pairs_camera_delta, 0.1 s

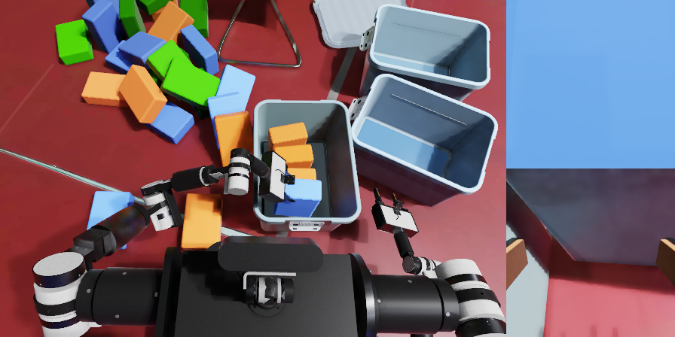R 493 97 1285, -1 -71 71, 93 26 27, 74. L 131 73 1155, 57 37 73, -9 91 -40, 64. Camera 1406, 0 -41 -91

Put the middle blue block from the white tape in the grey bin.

L: position x=+0 y=+25 z=+48 rotation rx=-0.6 ry=+0.0 rz=-0.1 grip=-27
